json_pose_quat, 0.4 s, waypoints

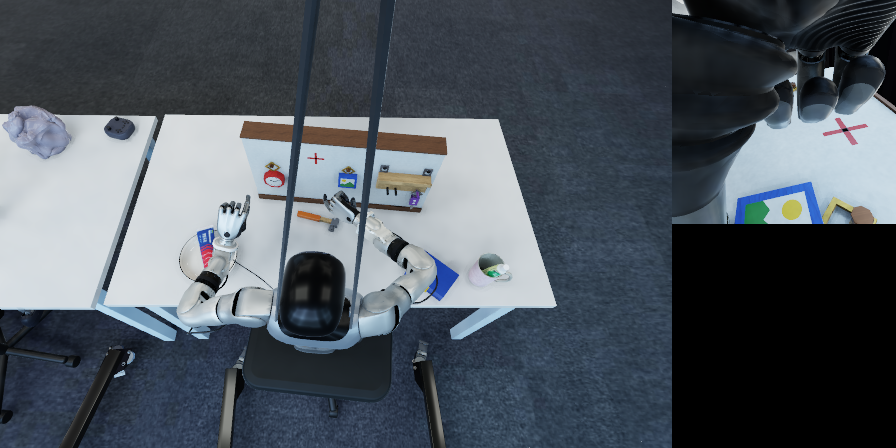R 401 -27 155, 80 10 -59, -3 99 14, 72, tips -33 52 135, -31 142 129, -32 75 77, -47 78 73, -57 81 60. L 311 236 219, 93 -34 -17, 10 -22 97, 34, tips 12 74 133, 10 121 131, 14 81 76, 29 84 75, 42 84 66. Camera -196 -47 1057, 48 3 -88, 9 -100 2
{"right": {"position": [0.401, -0.027, 0.155], "rotation": [0.448, 0.019, 0.891, 0.068], "gripper": 0.072, "thumb": [-0.033, 0.052, 0.135], "index": [-0.031, 0.142, 0.129], "middle": [-0.032, 0.075, 0.077], "ring": [-0.047, 0.078, 0.073], "little": [-0.057, 0.081, 0.060]}, "left": {"position": [0.311, 0.236, 0.219], "rotation": [0.494, 0.662, 0.383, 0.414], "gripper": 0.034, "thumb": [0.012, 0.074, 0.133], "index": [0.010, 0.121, 0.131], "middle": [0.014, 0.081, 0.076], "ring": [0.029, 0.084, 0.075], "little": [0.042, 0.084, 0.066]}}

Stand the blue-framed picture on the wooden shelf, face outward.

{"right": {"position": [0.422, -0.043, 0.170], "rotation": [0.488, 0.007, 0.872, 0.024], "gripper": 0.075, "thumb": [-0.033, 0.053, 0.135]}, "left": {"position": [0.311, 0.237, 0.219], "rotation": [0.494, 0.662, 0.384, 0.413], "gripper": 0.036, "thumb": [0.013, 0.074, 0.132]}}
